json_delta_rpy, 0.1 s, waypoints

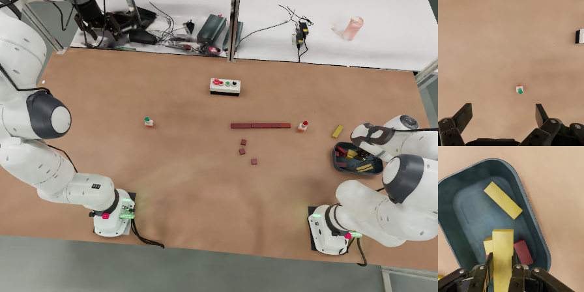R 317 -670 108, -1 -4 -100, -91 41 -1, 28. L 584 515 483, 0 -8 -100, -3 -100 8, 88. Camera -141 14 1178, 39 1 -92, 8 -100 2

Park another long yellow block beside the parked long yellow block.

{"right": {"position": {"x": 61.3, "y": -15.4, "z": 0.0}, "rotation": {"roll": 2.1, "pitch": -0.3, "yaw": 21.4}, "grip": 0.00}}
